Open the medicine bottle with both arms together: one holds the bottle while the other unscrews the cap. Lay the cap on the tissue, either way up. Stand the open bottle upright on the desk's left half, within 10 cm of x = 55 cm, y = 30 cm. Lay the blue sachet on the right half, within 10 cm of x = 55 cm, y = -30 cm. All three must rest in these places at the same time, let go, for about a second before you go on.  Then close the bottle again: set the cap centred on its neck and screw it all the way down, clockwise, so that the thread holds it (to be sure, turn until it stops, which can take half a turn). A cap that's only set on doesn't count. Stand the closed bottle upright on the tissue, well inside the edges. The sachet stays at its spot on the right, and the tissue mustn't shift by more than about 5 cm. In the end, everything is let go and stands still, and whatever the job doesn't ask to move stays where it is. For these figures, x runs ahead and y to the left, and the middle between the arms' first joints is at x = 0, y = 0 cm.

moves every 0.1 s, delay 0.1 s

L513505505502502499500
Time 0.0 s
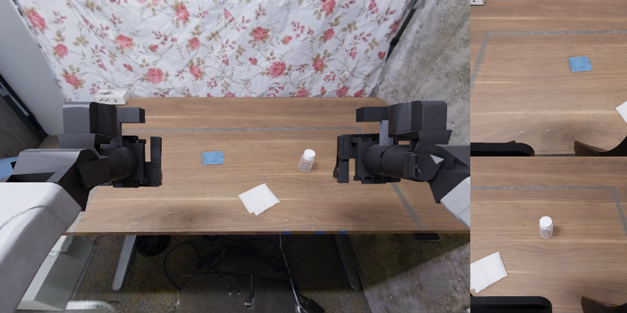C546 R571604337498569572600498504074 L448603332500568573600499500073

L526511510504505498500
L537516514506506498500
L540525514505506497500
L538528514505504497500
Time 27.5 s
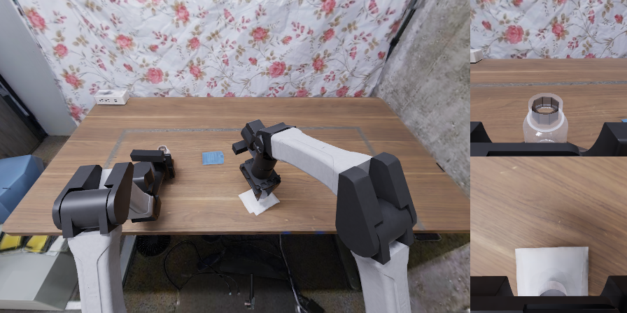C546 R523648349490598519588499548032 L437652392502507600600500498042

R500511500
R500511500
R500512501
R499513501
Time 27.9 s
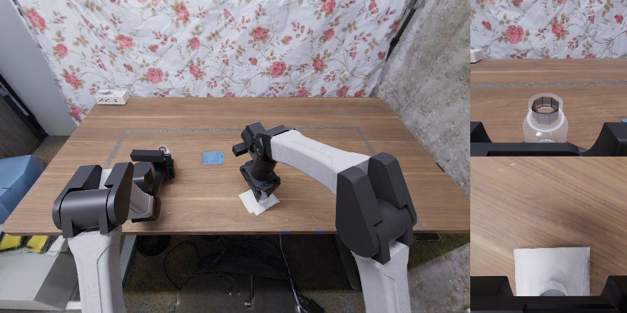C546 R523649348490598519588499548032 L437652392502507600600500498042

R499513501
R500514500
R500516500
R500516500
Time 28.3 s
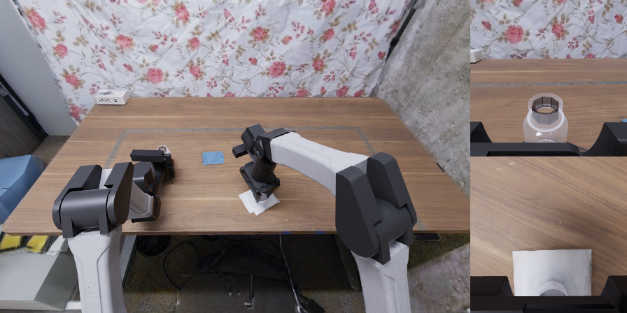C546 R523651349490598520588499548032 L437652392502507600600500498042

R500516500
R500517501
R500518500
R500519500
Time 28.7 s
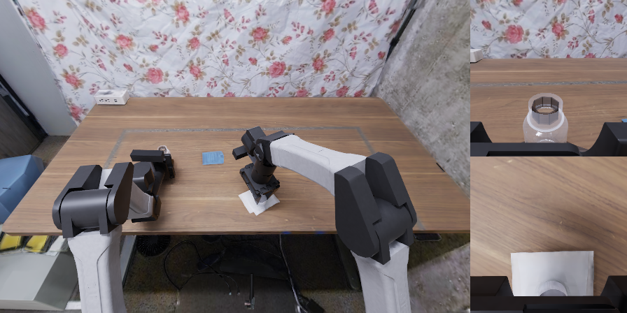C546 R523653349490597520588499548032 L437652392502507600600500498042

R500521499
R501522499
R500500500500500500490 L500500500
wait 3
R500501500500500500520 L500500500500500500532
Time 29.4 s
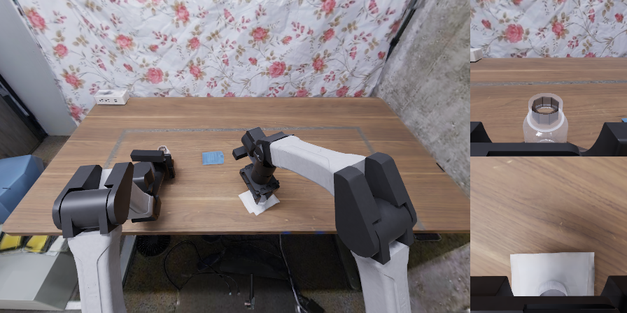C546 R523654349489597521588499548032 L437653392502508600600500498042

R500501500500500500520 L500500500500500500532
R500501500500500500519 L500500500500500500531
L500500500500500500512
hold
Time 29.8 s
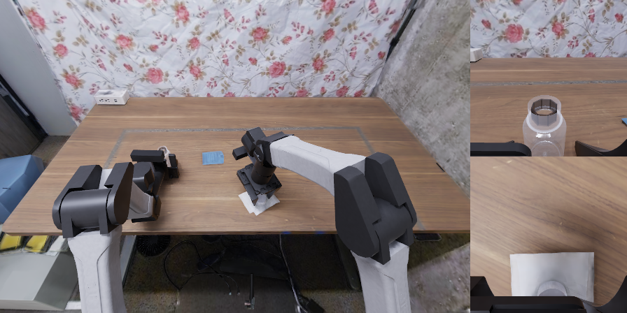C546 R523654349489597521588499548051 L437653392502508600600500498075

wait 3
R500488500 L500490500
R500476500 L500480500
R500461500 L500473493
R500449500 L499463486
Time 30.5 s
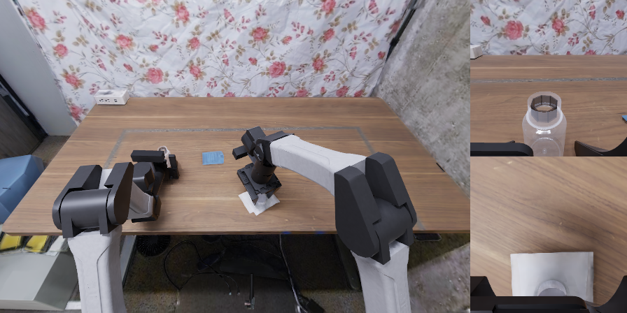C546 R523652349489597521588499548051 L437654391502510599600499498074

R501453497 L499460486504500500500
R493468504503499502468 L498464484505500501500
R485483511507499505468 L498471480505500501500
R482490513508498505481 L499478480504500500500
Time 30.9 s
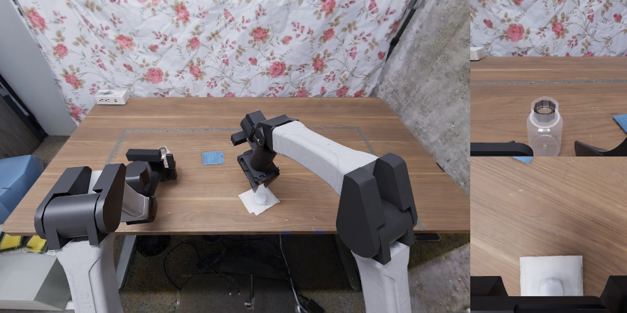C546 R521642353487596525588499548027 L437649385502512599600499498074

R473492523513498508500 L499476480506500501500
R466493532517498510500 L498470481509500501500
R468494531516498510500 L498467484511500501500
R467497534517498511500 L498464494512500501500
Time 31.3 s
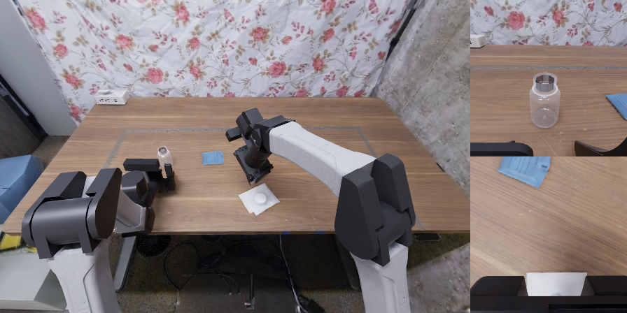C546 R514640358481592535587499550018 L437653376502517598600498498074

R467502535517498511500 L499463503512500502500
R471505530514499509500 L500463506512501502500
R469507531514498509500 L500465506511501502500
R468510530513498509500 L500467506510501501500
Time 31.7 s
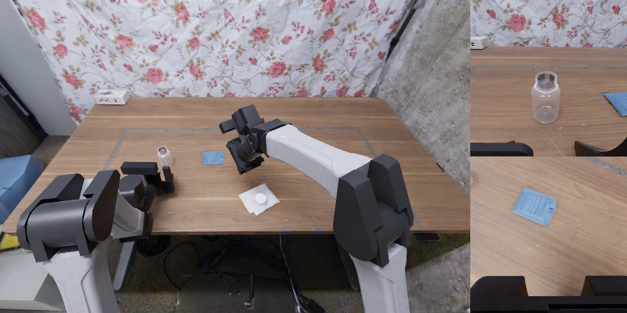C546 R506638368472582549586499551018 L437652374502516599600498498074

R469514528512498508500 L499468505510500501500
R478517519508499505500 L499471505509500501500
R481516516506499504500 L499481503506500501500
R483515514505499504500 L499494501
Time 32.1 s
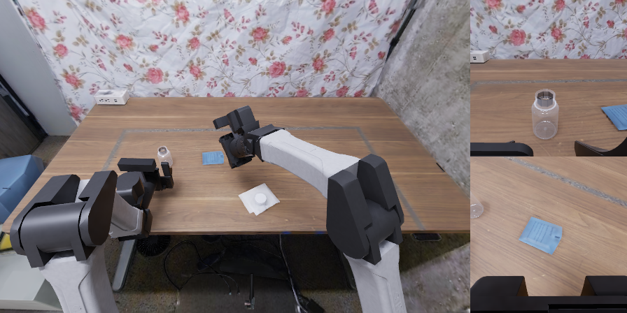C546 R499638375465573559585499552018 L437644376503508600600500497074

R484515514505499504500 L500502500
R485515512505499503500 L500505499
R486514510504499503500 L500505499
R488515507503499502500 L500504499
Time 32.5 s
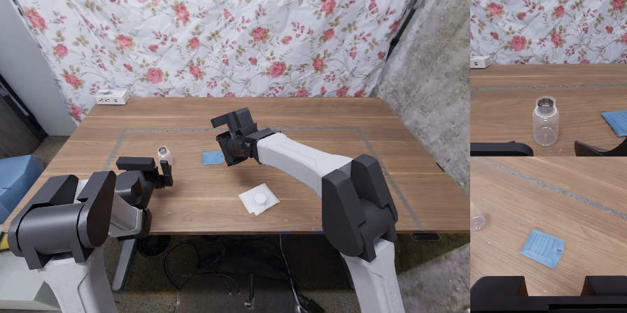C546 R496637380462567564585499553018 L437642376502506600600500498074

R489517506502499502500 L500504499
R490519506 L500504499
R490521505500499501500 L500504499
R492520503 L500504499
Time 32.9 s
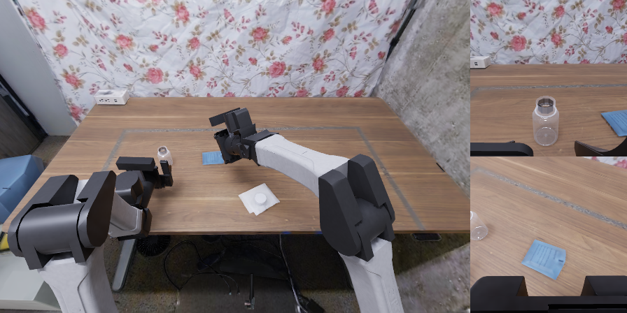C546 R493637382459563566585499553018 L437642376502506600600500498074

R493516502 L500504499
R494512501 L500504499
R494512500 L500504500
R495513499 L500503500
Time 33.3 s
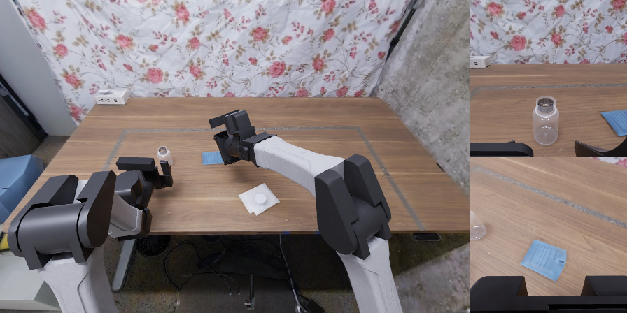C546 R493639383459562567585499553018 L437642376502506600600500498074

R495513499 L500503500
R496512499 L500503500
R498510499 L500503500
R499504500 L500502500
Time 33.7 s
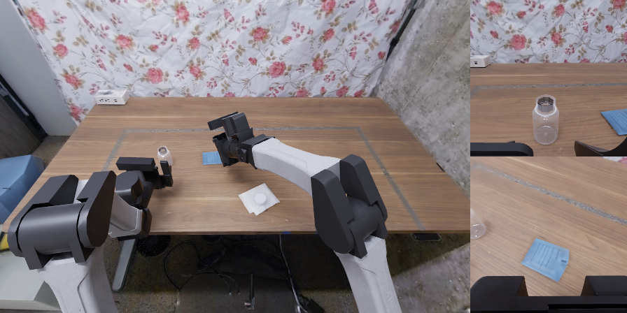C546 R492641383459563566585499553018 L437643376503506600600500498074

hold
R500496501
R500496501
R500496501
R500496501
R500496501
R500497500
R500497500
R500497500
R500497501
R500497500
R500497500
R500497500
R500497500
R500497500
R500497501
R490502511504500502500
R480507521507499504500
R478509523507499504500
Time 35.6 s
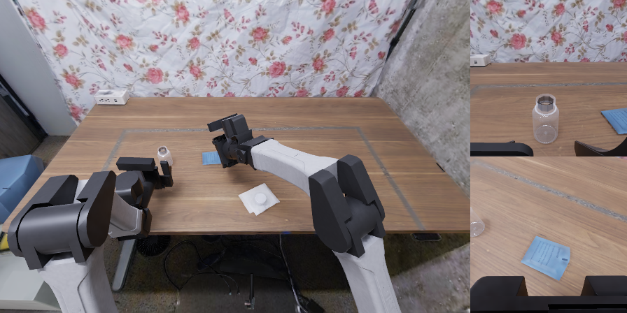C546 R491642384459562566585499553018 L437643376503507600600500498074

R473519526507498504500
R472526525507498503500
R476525521506499503500
R475524522506498503500
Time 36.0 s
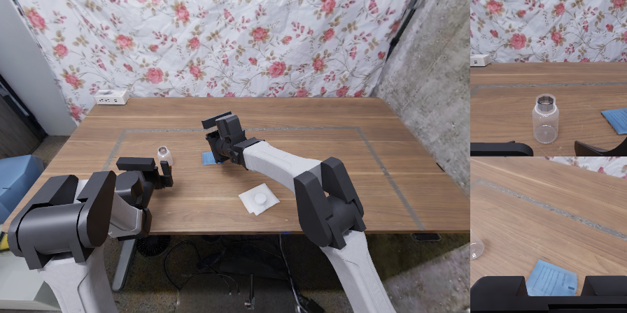C546 R483644392455554571584499554018 L437643376503507600600500498074

R474522526507498504500
R477516525508499504500
R486515514505499502500
R493514503
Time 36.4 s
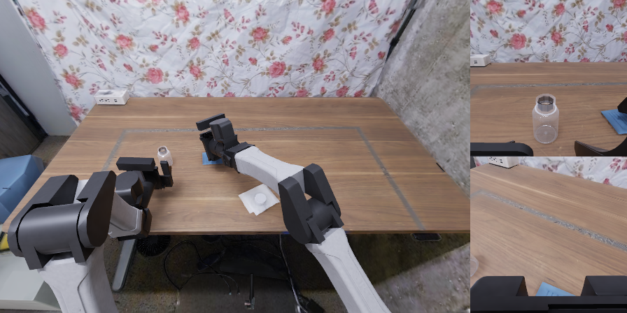C546 R476648399452547574584499555018 L437643376503507600600500498074

R496511501
R496510501
R497520501
R498530501
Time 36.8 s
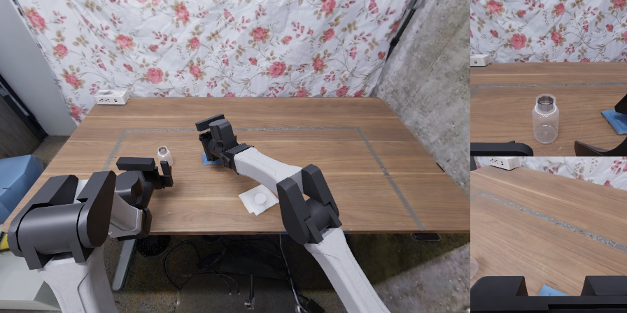C546 R476648400451545575583499555018 L437643376503507600600500498074

R498539500
R500544498
R501537497
R501529496498500498500
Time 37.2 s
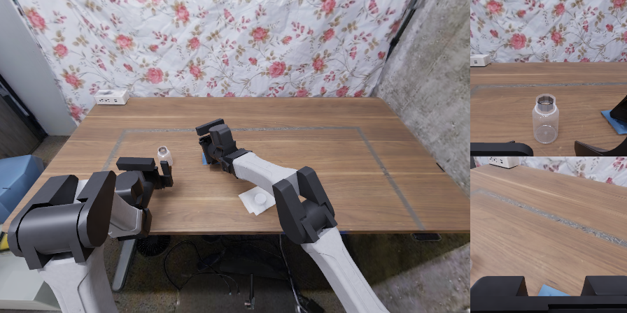C546 R475653401450543575583499555018 L437643376503507600600500498074

R503529494496500497500
R503529493496500496500
R518529492495502496500
R534529490495505496500
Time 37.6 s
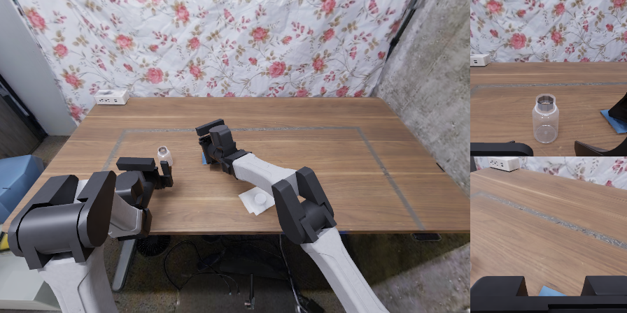C546 R474653402450541576583499555018 L437643376503507600600500498074

R548528487493507495500
R543528486491506494500
R552528490490508494500
R559528492490510494500
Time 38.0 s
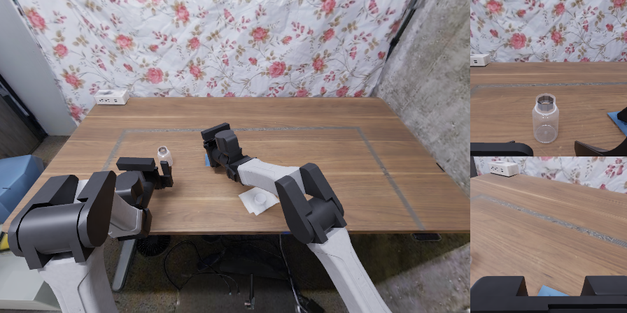C546 R479653399450537578584500554018 L437643376503507600600500498074

R568528490489512493500
R558528491488511493500
R559527491488511493500
R560527489489512494500
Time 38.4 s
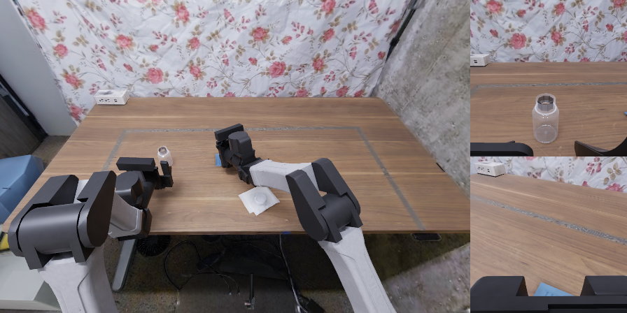C546 R490653399455537581587500549018 L437643376503507600600500498074

R566527485488512494500
R557527488489511494500
R558526489489512494500
R560526487489512494500
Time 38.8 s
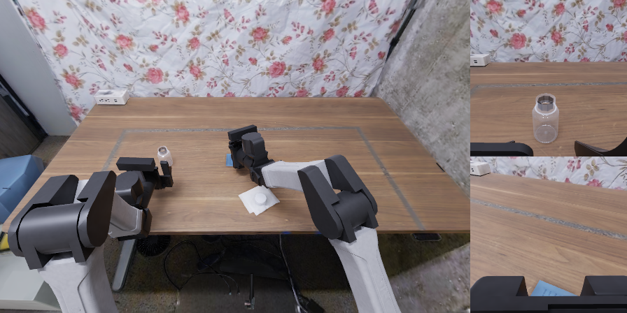C546 R502653398460538583590501543018 L437643376503507600600500498074

R566526483488513494500
R557526485488511494500
R558526486488512494500
R559525485488512495500
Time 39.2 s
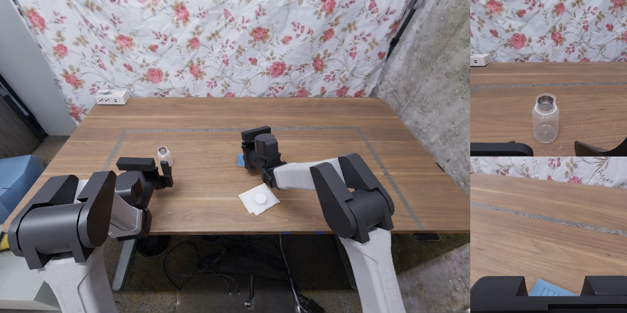C546 R513653398466539586593501537018 L437643376503507600600500498074

R564525481488512495500
R555525483488511495500
R557525483488511495500
R557524482488511496500
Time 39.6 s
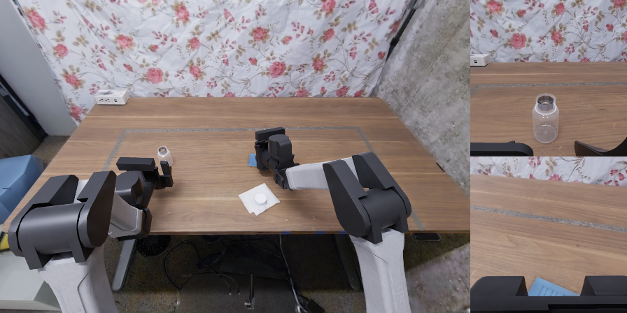C546 R525653397472539588595501530018 L437643376503507600600500498074

R562524478487512496500
R553524480488511496500
R554524480488511496500
R554524479488511496500
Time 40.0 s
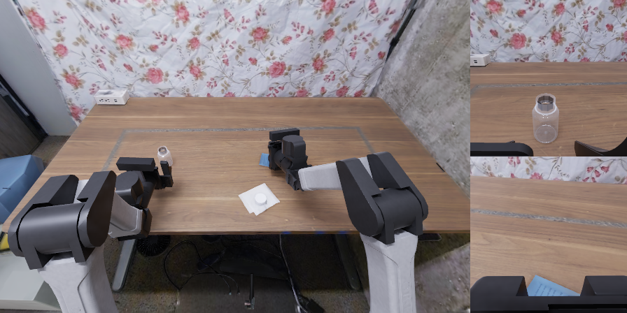C546 R537653397479540589597501523018 L437643376503507600600500498074

R560523477487511497500
R551523479487510497500
R552523478487510497500
R551523476487510497500
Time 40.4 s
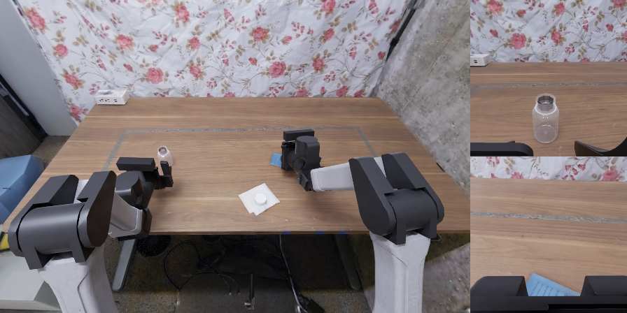C546 R549653396486540590599501515018 L437643376503507600600500498074

R556523474487510497500
R547523476487509497500
R549522476487509498500
R548522475487509498500
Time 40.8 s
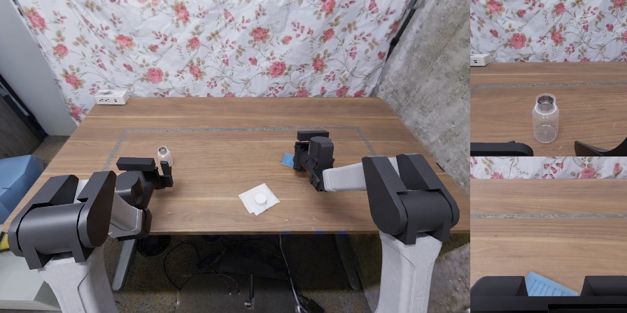C546 R561653396493541591600501508018 L437643376503507600600500498074

R554522473487510498500
R545522474487508498500
R545522473487508498500
R545522473487508498500
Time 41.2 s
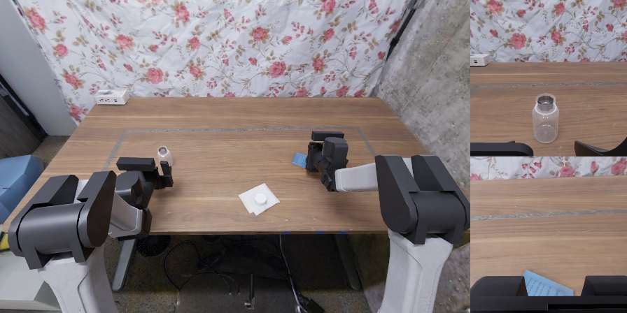C546 R573653395500542591600502500018 L437643376503507600600500498074

R538521473487507498500
R537522473487507498500
R533521474487507499500
R524519474487505499500
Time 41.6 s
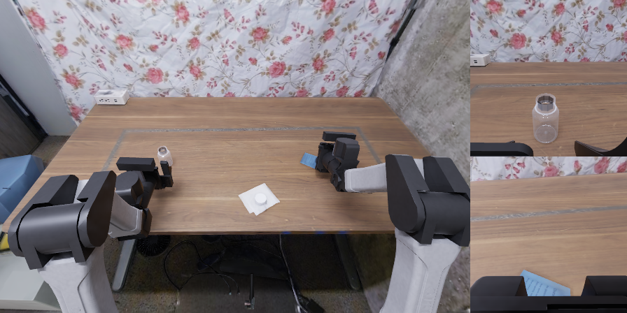C546 R582653394504542591600502494018 L437643376503507600600500498074

R519516475487504499500
R514504475488503499500
R512491476488503499500
R511468477489502498500
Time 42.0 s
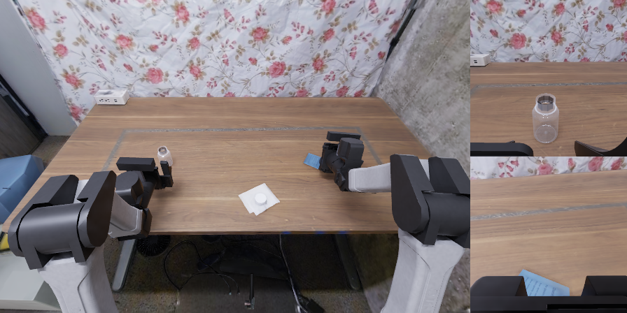C546 R585653392506545589600502492018 L437643376503507600600500498074

R510445482492502498500
R510448488495502498500
R511458494498502498500
R511480493497502498500
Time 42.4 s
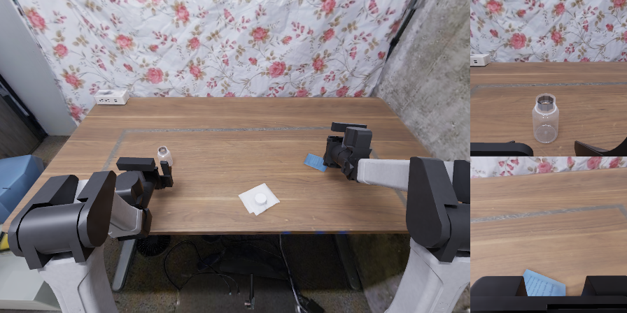C546 R585642390506549587600502492018 L437643376503507600600500497074

R510498488494502498500
R510501488494502498500
R511497491496502498500
R510495493498502498500
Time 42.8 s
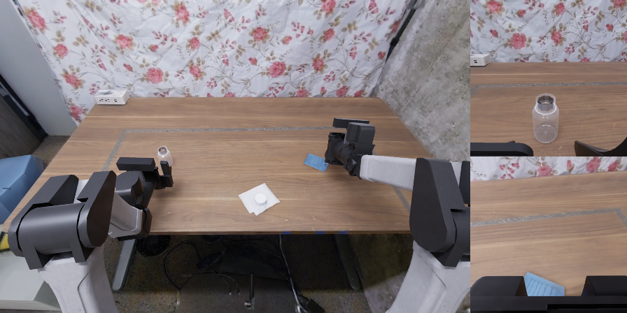C546 R586641389506551586600501492018 L437643376503507600600500497074

R507492496
R503490499
R500491501
R499496501
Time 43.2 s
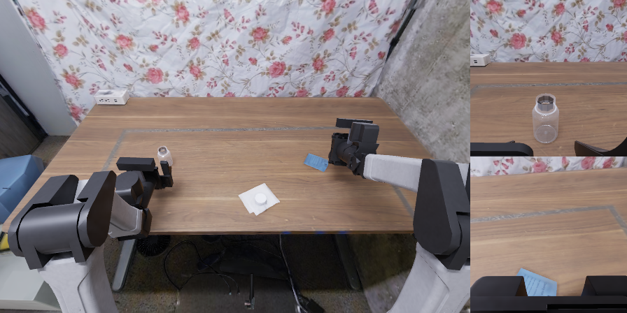C546 R588640387508552585600500490018 L437643376503507600600500497074

hold
hold
R499501501
R498501501
R499501501
R499501501
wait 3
R486500493495497499540
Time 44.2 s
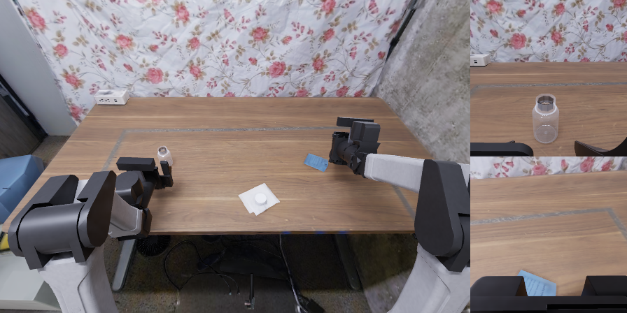C546 R588639387509552585600499490018 L437643376503507600600500497074

R474499485491494499540
R465497478487492498530
R457491474486489497508
R457488473486489497500
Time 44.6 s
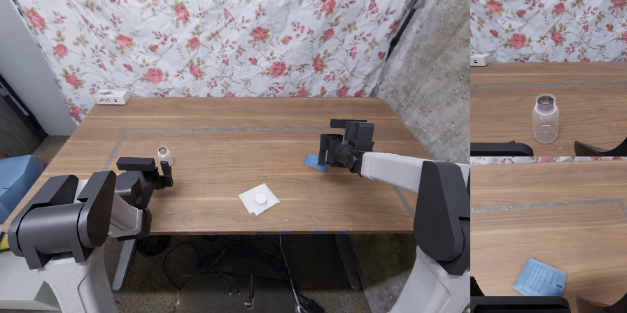C546 R582641383505559581600498495062 L437643376503507600600500497074

R461490472485490496500
R464495470484491496500
R464499468482491496500
R464500466482490496500
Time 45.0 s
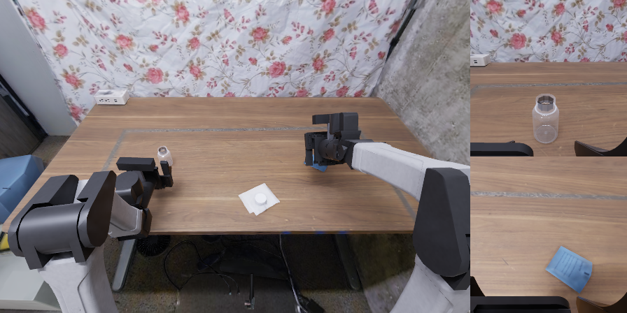C546 R568636378498568573600495507062 L437643376503507600600500497074

R464499465482490496500
R463499465482490496500
R464499466483491496500
R464501466483490495500
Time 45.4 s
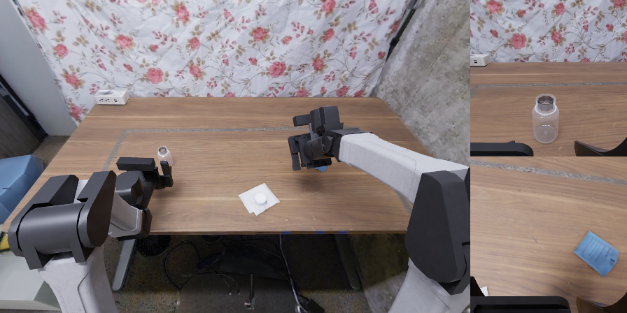C546 R555635370493578562598494519062 L437643376503507600600500497074

R465506465482491495500
R466511465480491495500
R466517466479491495500
R466523465478492495500
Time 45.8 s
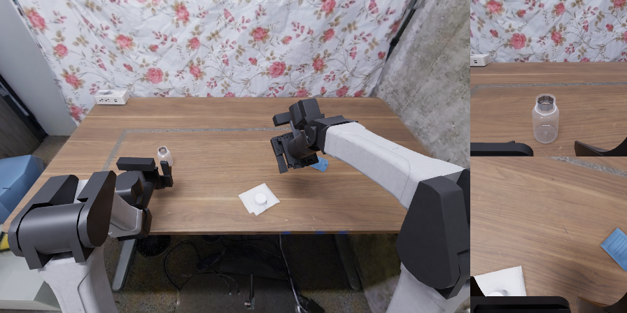C546 R543630363489585552595494531062 L437643376503507600600500497074

R469525465478492495500
R478523470482495496500
R481519475484496497500
R484517478486497497500
